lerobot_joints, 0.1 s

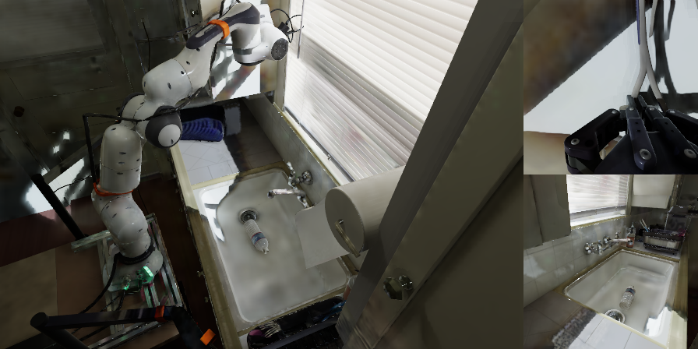R joints 14 19 2 -65 88 111 -135, 656 412 712, 9 100 1, -64 6 -76, 8. Camera 132 -757 1091, 33 64 -70, 89 -46 0
{"j1.pos": 14.2, "j2.pos": 19.5, "j3.pos": 2.3, "j4.pos": -65.0, "j5.pos": 87.6, "j6.pos": 111.2, "j7.pos": -135.0, "grip.pos": 10}

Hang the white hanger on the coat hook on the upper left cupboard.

{"j1.pos": 13.8, "j2.pos": 22.4, "j3.pos": 2.1, "j4.pos": -62.6, "j5.pos": 87.6, "j6.pos": 111.0, "j7.pos": -136.9, "grip.pos": 0}
